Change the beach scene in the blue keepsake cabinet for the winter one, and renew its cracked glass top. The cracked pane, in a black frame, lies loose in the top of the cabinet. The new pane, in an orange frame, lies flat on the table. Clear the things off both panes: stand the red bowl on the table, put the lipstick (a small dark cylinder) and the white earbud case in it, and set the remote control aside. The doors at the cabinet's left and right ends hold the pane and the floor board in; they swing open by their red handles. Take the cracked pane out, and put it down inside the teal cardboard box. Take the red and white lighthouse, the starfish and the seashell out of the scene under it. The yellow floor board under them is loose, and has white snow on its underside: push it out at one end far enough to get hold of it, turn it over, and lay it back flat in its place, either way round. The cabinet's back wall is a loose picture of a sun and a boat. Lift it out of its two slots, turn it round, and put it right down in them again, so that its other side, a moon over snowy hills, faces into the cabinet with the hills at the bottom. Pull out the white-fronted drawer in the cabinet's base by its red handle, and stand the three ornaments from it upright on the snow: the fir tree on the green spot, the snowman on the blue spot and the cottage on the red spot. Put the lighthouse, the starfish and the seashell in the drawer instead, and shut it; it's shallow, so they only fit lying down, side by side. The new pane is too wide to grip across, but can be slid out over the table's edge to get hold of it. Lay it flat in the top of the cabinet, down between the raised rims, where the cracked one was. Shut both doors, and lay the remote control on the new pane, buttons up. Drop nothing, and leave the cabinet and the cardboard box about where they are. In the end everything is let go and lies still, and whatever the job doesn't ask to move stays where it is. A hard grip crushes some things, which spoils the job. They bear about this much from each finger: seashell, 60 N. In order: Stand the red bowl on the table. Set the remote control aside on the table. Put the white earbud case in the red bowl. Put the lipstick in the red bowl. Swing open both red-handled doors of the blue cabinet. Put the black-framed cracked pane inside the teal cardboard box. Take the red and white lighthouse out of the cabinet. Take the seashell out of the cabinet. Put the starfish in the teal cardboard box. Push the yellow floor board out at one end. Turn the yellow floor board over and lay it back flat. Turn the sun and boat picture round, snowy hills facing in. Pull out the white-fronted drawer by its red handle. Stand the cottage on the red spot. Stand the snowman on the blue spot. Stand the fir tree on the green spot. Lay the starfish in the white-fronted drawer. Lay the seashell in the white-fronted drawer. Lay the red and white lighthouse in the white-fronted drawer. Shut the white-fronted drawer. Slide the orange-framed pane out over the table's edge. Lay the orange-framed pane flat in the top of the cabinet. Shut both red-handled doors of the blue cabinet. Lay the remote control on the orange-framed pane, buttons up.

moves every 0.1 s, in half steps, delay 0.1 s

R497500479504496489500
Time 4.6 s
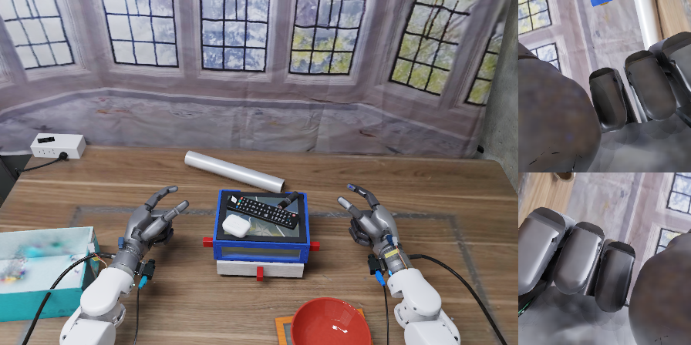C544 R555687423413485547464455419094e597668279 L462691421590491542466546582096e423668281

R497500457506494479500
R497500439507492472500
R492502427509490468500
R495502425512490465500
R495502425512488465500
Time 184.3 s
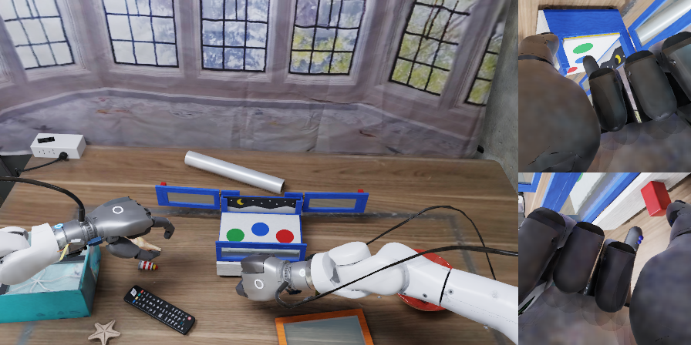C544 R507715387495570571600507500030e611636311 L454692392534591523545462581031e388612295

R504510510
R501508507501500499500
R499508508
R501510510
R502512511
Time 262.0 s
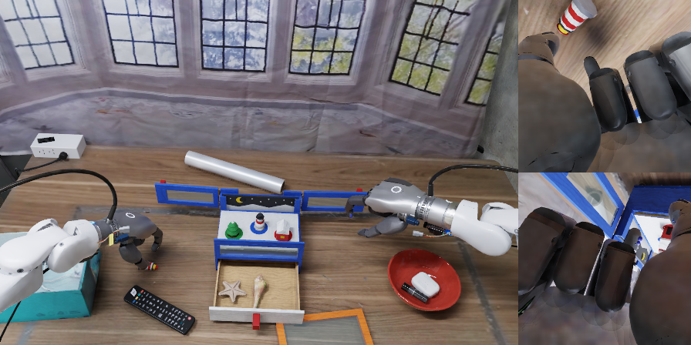C544 R563692410466591523547537420034e623625303 L442716401498600502517498599032e395640288

L493498504496490496500
L499496501
L501496501
L500496503
L500494503
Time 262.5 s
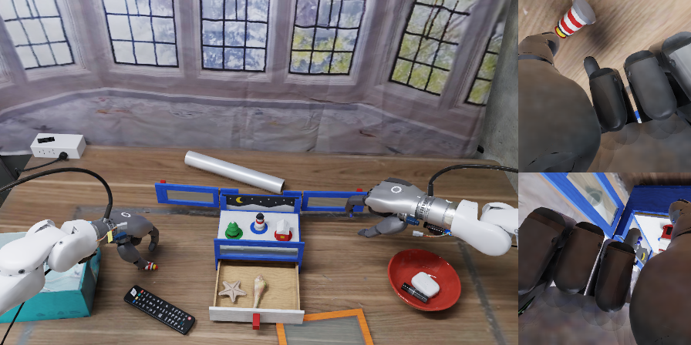C544 R563692410466591523547537420034e623625303 L441716401500600500511500599032e395640287

L500494503
L500496503
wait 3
L501512501
L503526500
L503536497500502500500
L504536496
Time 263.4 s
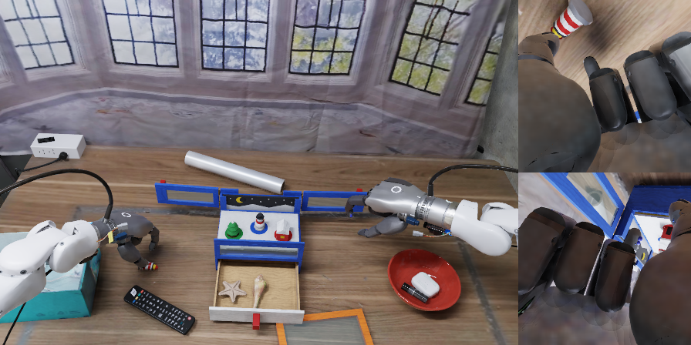C544 R563692410466591523547537420034e623625303 L441718402500600501511499599032e396641288

L502530496
L501522499
L501514499
L503514497
L501516499
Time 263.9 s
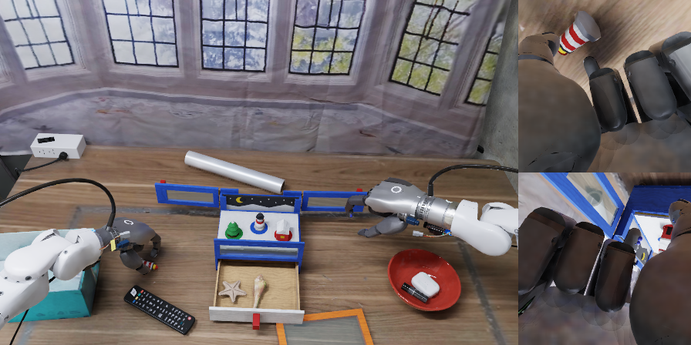C544 R563692410466591523547537420034e623625303 L441723402500600501511499599032e398643289

L501520499
L500518497
L503512497
L503508497500500500495
L503504497500500500495
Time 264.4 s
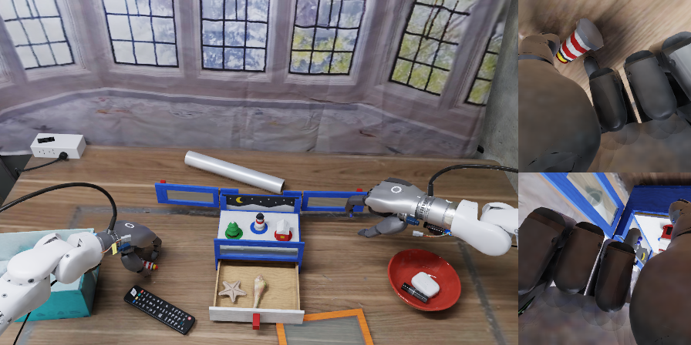C544 R563692410466591523547537420034e623625303 L441726402500600501511499599030e399644289

L500504497499500501489
L500504497499500501489
L500504497500500500491
L501502499500500500493
L500502497500500500494
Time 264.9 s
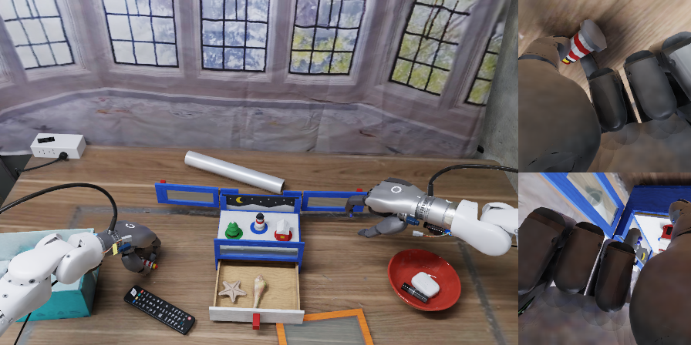C544 R563692410466591523547537420034e623625303 L441726402500600501511499599014e399645289

L500502497500500500495
L499502499500500500495
L499502499500500500505
hold
hold
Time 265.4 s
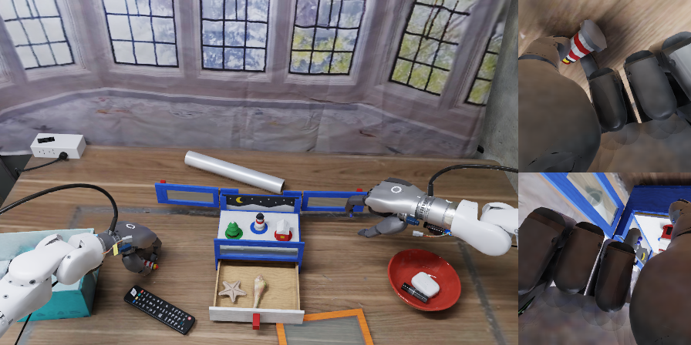C544 R563692410466591523547537420034e623625303 L442726402500600501511499599014e398644289

hold
L499480499
L499458499
L514430498
L530414492504502502500
L551436479506504500500
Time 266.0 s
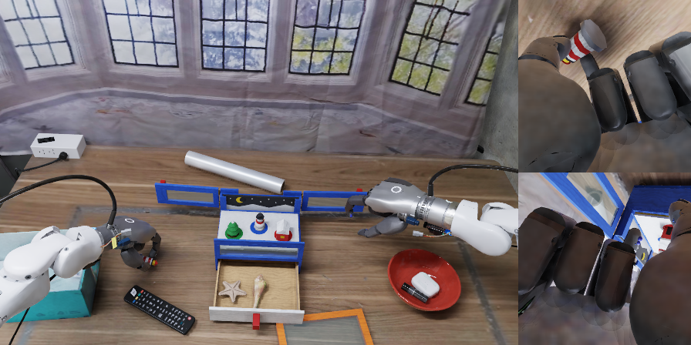C544 R563692410466591523547537420034e623625303 L444716400500600500512500599014e396642287

L561464470
L566482460
L569486463499504499500
L567488467
L570490467500504497500
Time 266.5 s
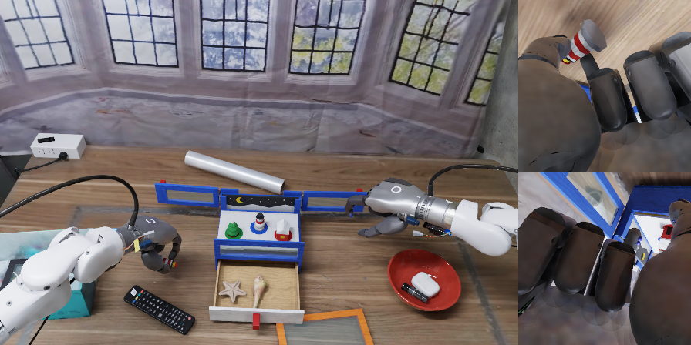C544 R563692410466591523547537420034e623625303 L459710392499600501513499599014e395643283

L576496465
L576498465497502497500
L579498465
L551496479
L551498482499502496500
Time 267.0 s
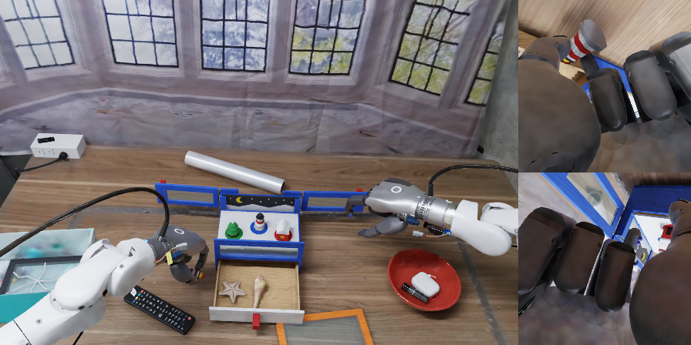C544 R563692410466591523547537420034e623625303 L474710385500600500514500599014e398647283

L558500481
L578500474497502497500
L584498477497500497500
L583496482
L586494482499498496500
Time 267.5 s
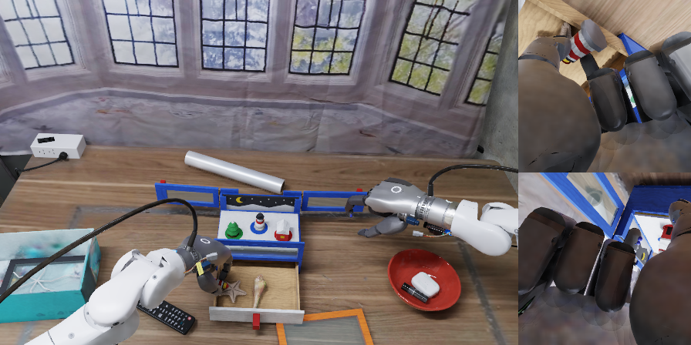C544 R563692410466591523547537420034e623625303 L488711380501600499513501599014e405654284

L584496487
L585494494500496497500
L584496498
L585494505501494499500
L580492515503490500500
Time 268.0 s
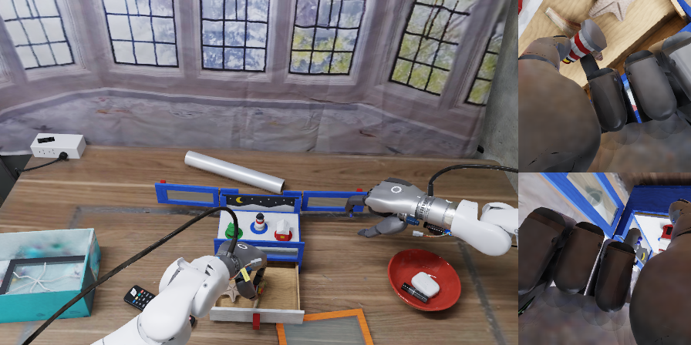C544 R563692410466591523547537420034e623625303 L506711378501600498509501600014e418662289

L578492516503492500500
L556494509
L531512508500498500500
L514526509
L511530506
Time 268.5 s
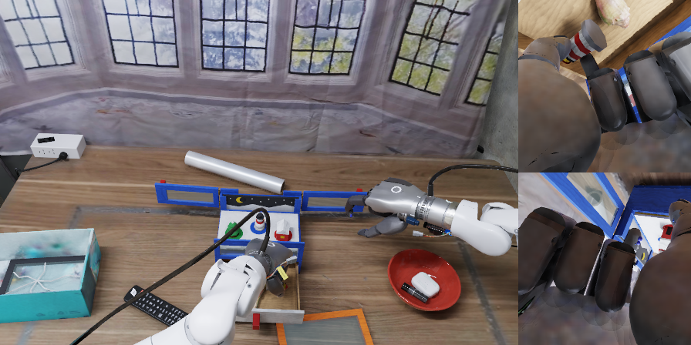C544 R563692410466591523547537420034e623625303 L519712381500600500504500600014e431666294

L510526502501498501500
L508522501
L509514498
L504510502
L504510502
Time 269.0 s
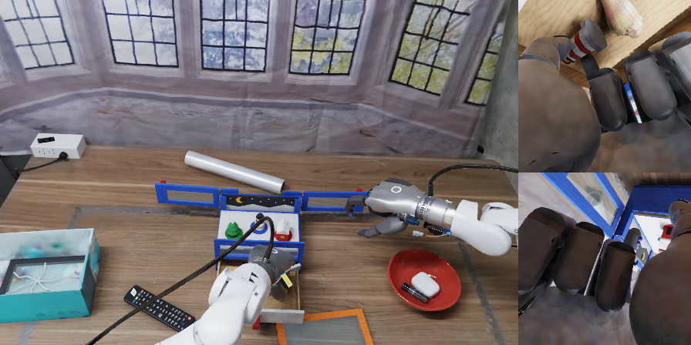C544 R563692410466591523547537420034e623625303 L520718381499600501503499600014e433667294

L503514500
L504514499
L504512499
L504504499500500497519
L503502497499500499519
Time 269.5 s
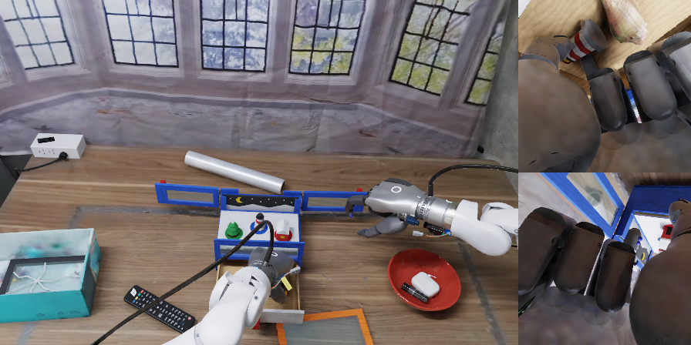C544 R563692410466591523547537420034e623625303 L520721382500600501503499600016e434668293

L501502499500500500509
L501498504
L501498501
hold
hold
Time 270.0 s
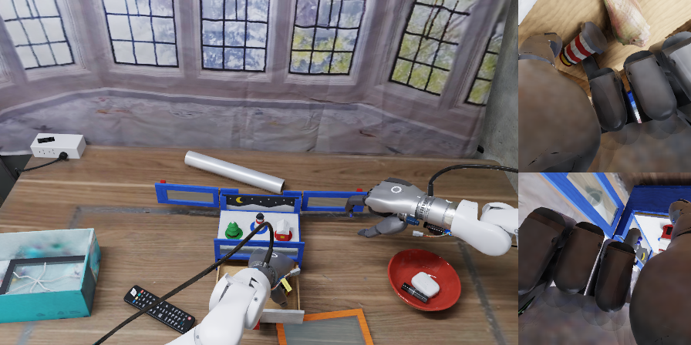C544 R563692410466591523547537420034e623625303 L520721381500600501503499600027e433667292

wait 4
L501478501
L501458501
L489438491504504496500
L474430477510506494500
L457456458515508492500
L452482443515510490500
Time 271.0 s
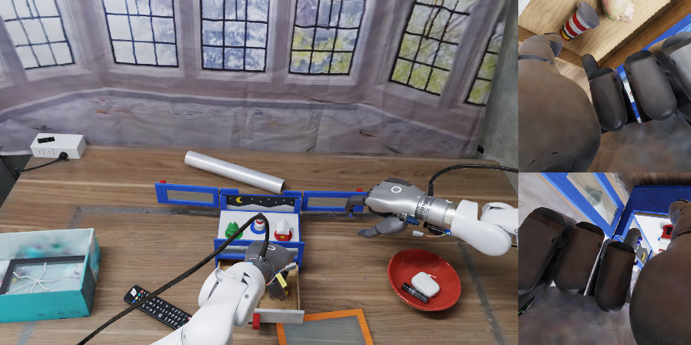C544 R563692410466591523547537420034e623625303 L519709378504600506506494600027e427666290

L447500437513508491500
L444508440515508492500
L446514439515510490500
L444518440513508491500
L449530449513508494500
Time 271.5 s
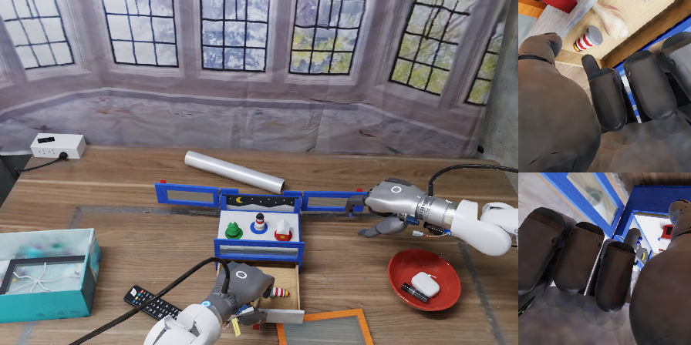C544 R563692410466591523547537420034e623625303 L508707365516597520513478597027e408661272

L460536458512510495500
L464538465507508496500
L467532475506506498500
L476526482504504499500
L481522488504504499500
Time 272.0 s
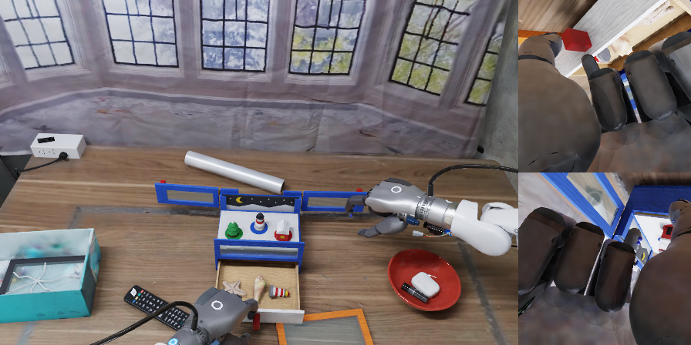C544 R563692410466591523547537420034e623625303 L501713356523593528518467593027e398652262

L485518492
L485520495503502500500
L489516496
L489518494503502500500
L489516494504504499500
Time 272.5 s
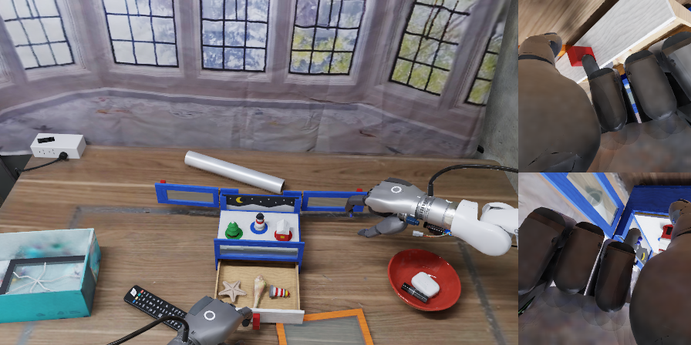C544 R563692410466591523547537420034e623625303 L499716354526592531519464591027e396651260

L490516495
L492510497
L497504497
hold
hold
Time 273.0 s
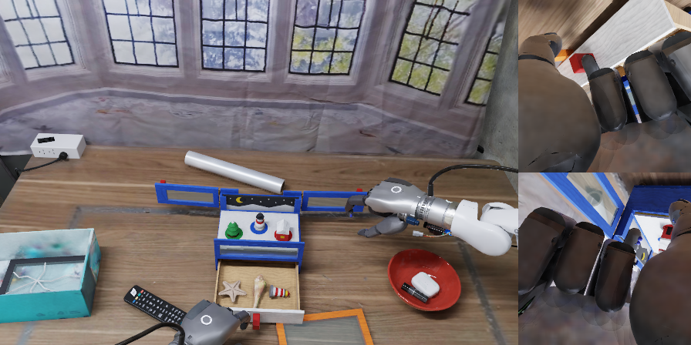C544 R563692410466591523547537420034e623625303 L497718354527591532520462590027e396651260

hold
L499506508
L502512520
L502510536
L502504544
L501500552
L502498557
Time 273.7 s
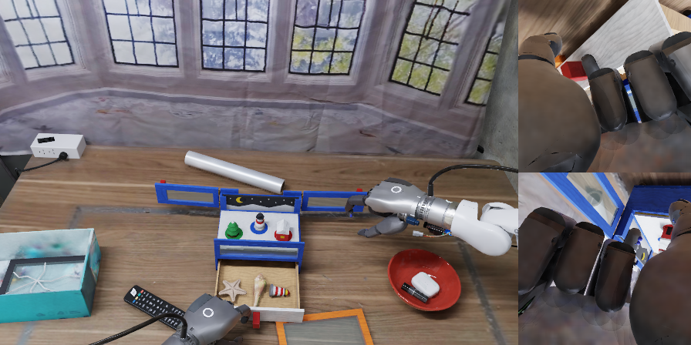C544 R563692410466591523547537420034e623625303 L498720361527591531521463591027e399653263

L501496558
L502496557
L501496558
L501496558
L501496558
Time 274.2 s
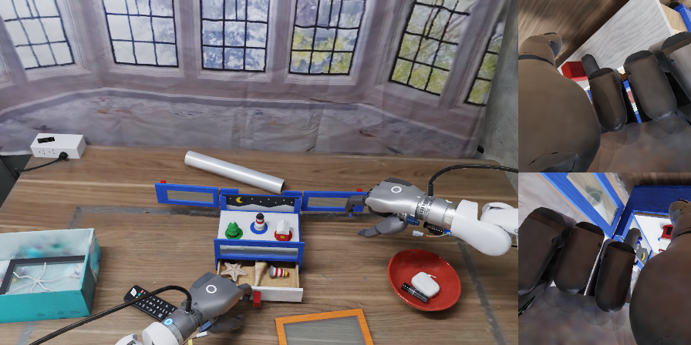C544 R563692410466591523547537420034e623625303 L498720372527591531521463591027e402656269

L500496554
L501496537
L501496531
L501498531
L501498528
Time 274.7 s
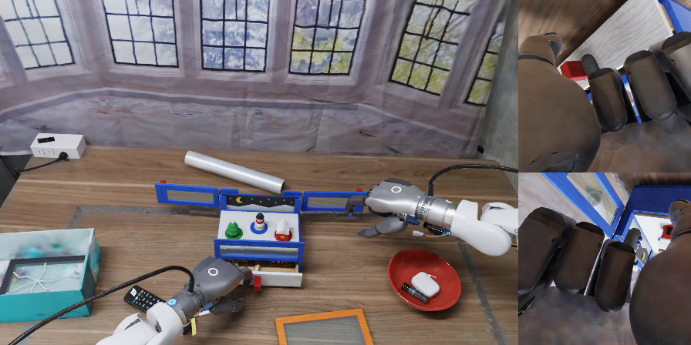C544 R563692410466591523547537420034e623625303 L498720382526591531521463590027e405658275

L502498520
L500498516
L502498517
L500498516
L500498516
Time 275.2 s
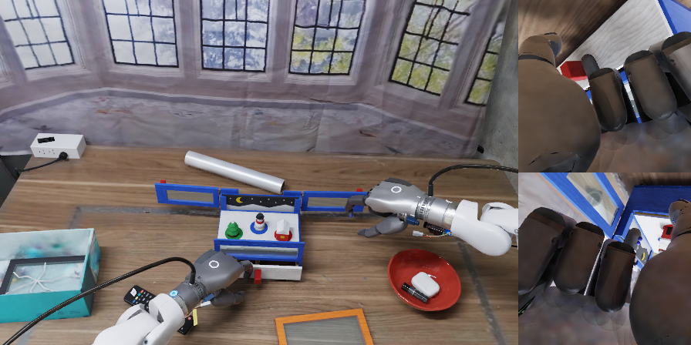C544 R563692410466591523547537420034e623625303 L498720386526591532521463590027e407658278

L500498518
L500498516
L501498510
L500498506
L501498504
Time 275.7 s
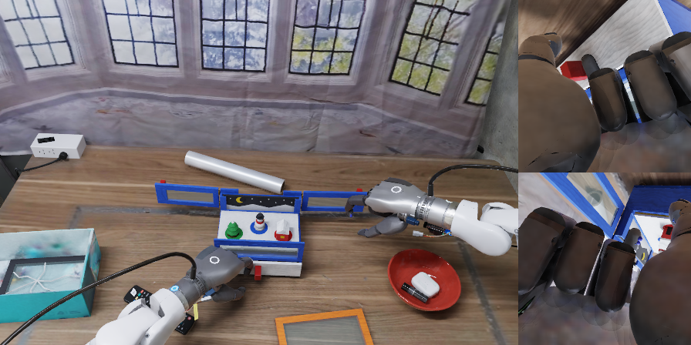C544 R563692410466591523547537420034e623625304 L498720388526591532521463590027e407659279

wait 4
R489510491505490493500 L498488480
R480520483506480486500 L498478459500498500500
R469520477508472482507 L498492440488496489500
R469518477508470479507 L500508433479496479500
R470518476510468481515 L495516437475496474500
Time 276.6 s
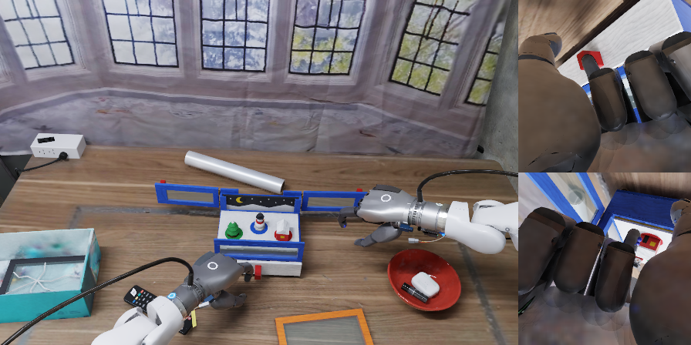C544 R559697405474594522563534430038e621625306 L499718380531591527517467593027e404657275

R470516476510468481513 L496518442473494473500
R475516474508468482518 L498516443475492474500
R475514474509466484513 L502512442475494474500
R473516476507466483518 L504508441472494474500
R475518474507466483514 L502506445472492474500
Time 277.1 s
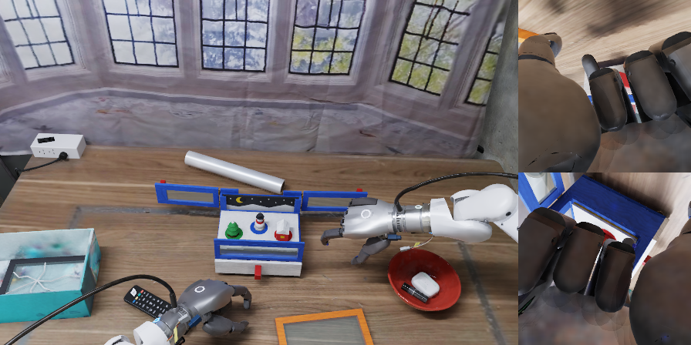C544 R554702398484596524585525454065e617623312 L500721366553585508505487599027e402656266

R473518473505464485519 L503502444473490476500
R475522472505464485514 L506500441473490476500
R470524473505466485510 L509494441472488477500
R471528470504466483505 L509492444472488477500
R464536465504464483500 L510490445472488477500
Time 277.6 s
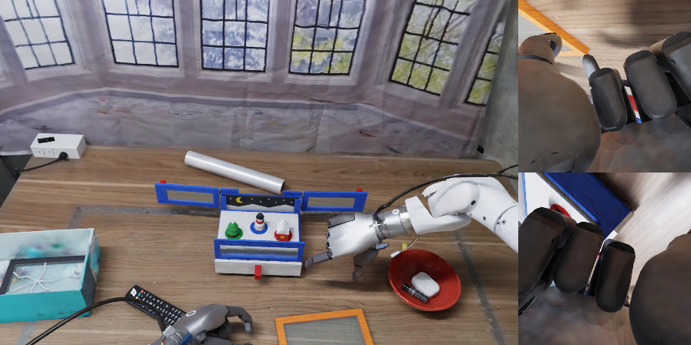C544 R548710390492597525599511487091e610622319 L503719351573568493495515599027e400655257

R461540465504464483500 L510490445472488477500
R464540468504468486500 L513488448470488478500
R465536472505472488500 L512488450470488478500
R478520485502484493500 L513486454471486480500
R488506492499494499500 L513486454471486480500
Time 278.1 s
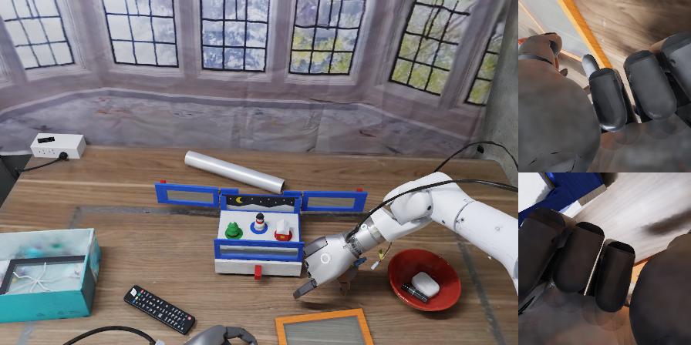C544 R541718383497596527599500511091e604622324 L506716341585551487490540591027e399653249

L515484457471484480500
L515486460470484481500
L516488464470484478500
L516488467471484480500
L514492471470482481505e509500471
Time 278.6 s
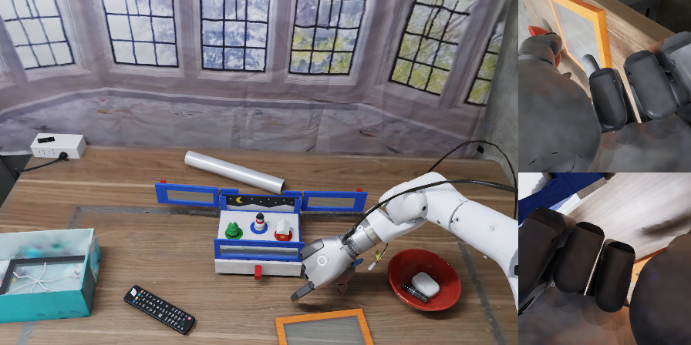C544 R541719383497596526599499512091e602622325 L509713331594531489488565575027e400653240

L516494473471482480505
L514498477473482481500
L514502477471480483500
L512504481473478481500
L514506482473478481500
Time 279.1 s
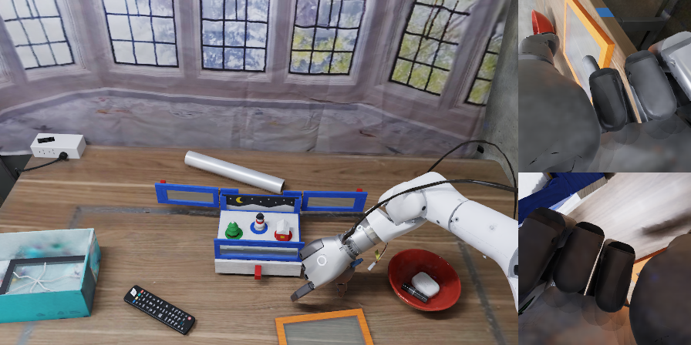C544 R540719383497596526599499513091e602622325 L514712325599510501490585552031e405654232

L512514487471476483500
L511518488473476484500
L512522489474474486500
L512528489474472486500
L513530491474472486500
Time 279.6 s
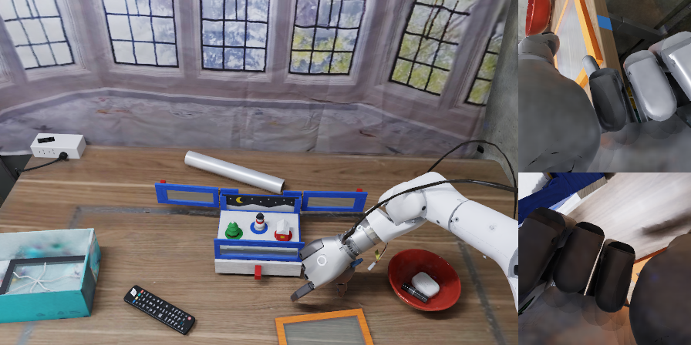C544 R540719383497596526599499513091e602622325 L516716323598500521494595530031e414657224

L513532494474472489500
L511532498478474490500
L511528498482476492500
L507524499485480495500
L507514496489488496500
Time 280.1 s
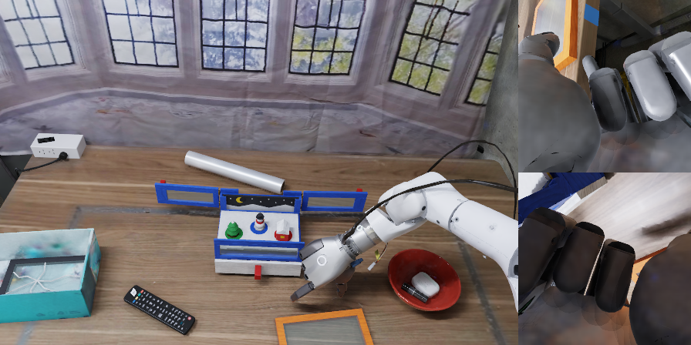C544 R540719383497596526599499513091e602622325 L518724323590498544497600509031e427660216

L504512499492492497500
L503514500492490497500
L503516500492488499500
L504514499492488497500
L506512498492490497500
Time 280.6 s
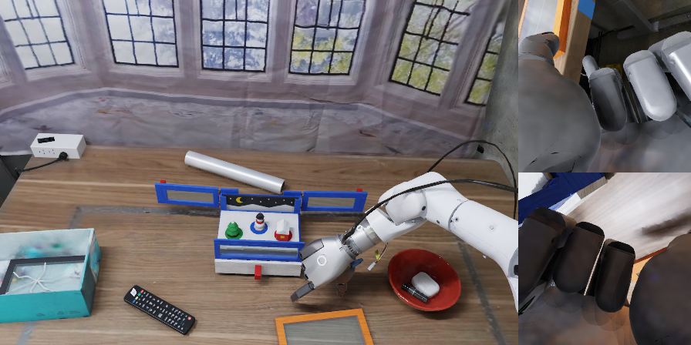C544 R540719383497596526599499513091e602622325 L519727323585499552499600503031e432661214

L503510497494494500500
L501504499
L500502497
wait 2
R500518500
R501536501501502499500
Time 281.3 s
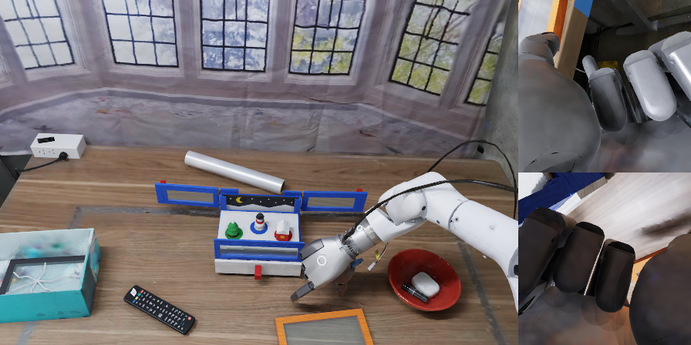C544 R540719383497596527599499513091e602622325 L519728323584500554499600500031e435662214

R502542496
R503538492
R502522485
R503508476
R501504467499496501500
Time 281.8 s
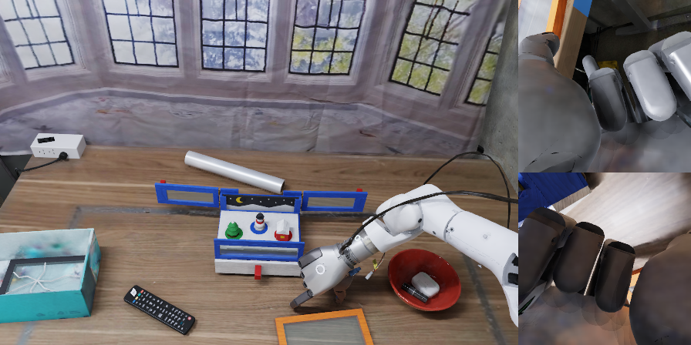C544 R541726382498596528599498512091e602625324 L519729323584501554499600500031e435662214

R498504462499494501500
R497504457500490500500
R496504456500488500500
R496504453499488499500
R500506452497488500500
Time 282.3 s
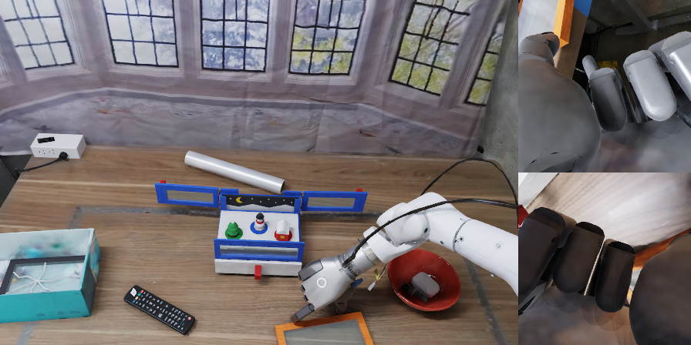C544 R540725374496596528598499519091e607625321 L519729323584501554499600500031e435662214

R500506452497486500500
R501506453499486499500
R503506455499488499500
R505506458499490499500
R504506475499494499500
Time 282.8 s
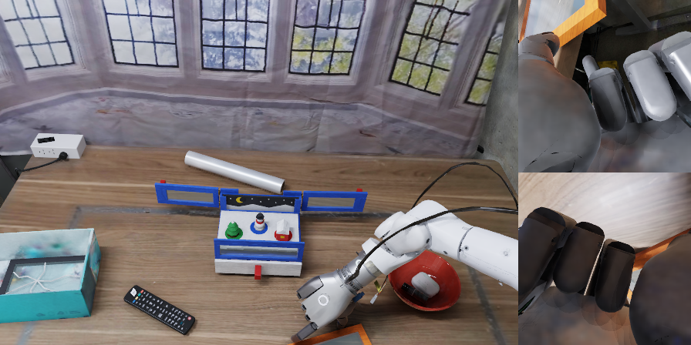C544 R539725364493596527596499529091e610624318 L519729323584501554499600500031e435662214

R502506487
R501502499
R498500507
R496496511
R498490513
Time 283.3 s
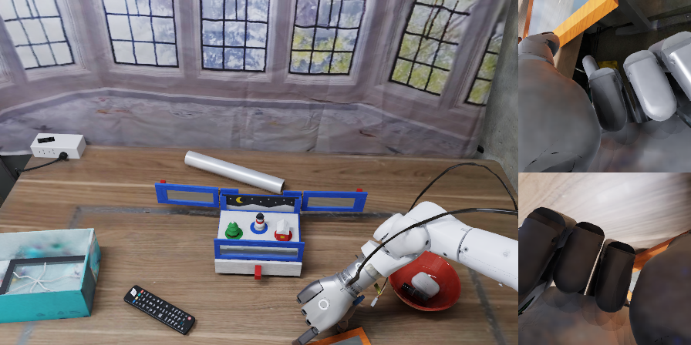C544 R539726363493596526595499531091e610624319 L519729323584501554499600500031e435662214

R498488513
R498488510
R497486508
R497484508
R495488507
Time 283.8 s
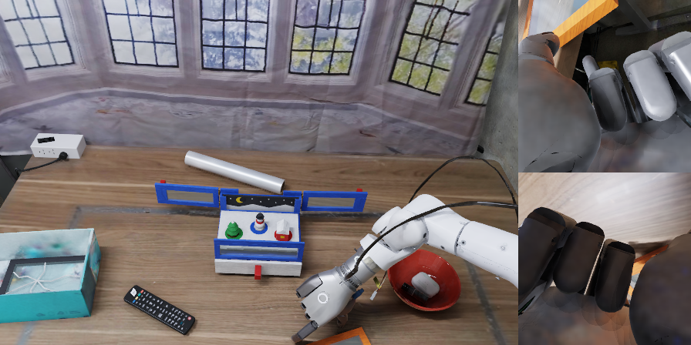C544 R539723365493596526595498531091e609623320 L519729323584501554499600500031e435662214

R498494504
hold
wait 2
R498476504 L510498505
R498454504501502501500 L521498511
R503450516499516508500 L528496513
